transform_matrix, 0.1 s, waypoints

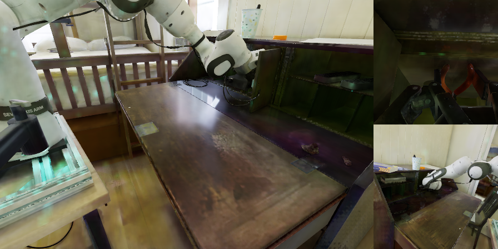R 851 -272 20, 65 -24 -72, 26 96 -8, 47. Camera 38 -672 288, 57 67 -47, 76 -65 0
matrix: -0.710 0.260 0.655 0.851 0.134 0.962 -0.237 -0.272 -0.692 -0.081 -0.717 0.020; gripper: 0.047

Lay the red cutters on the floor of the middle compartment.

matrix: -0.710 0.259 0.655 0.851 0.133 0.962 -0.236 -0.272 -0.692 -0.081 -0.718 0.022; gripper: 0.007
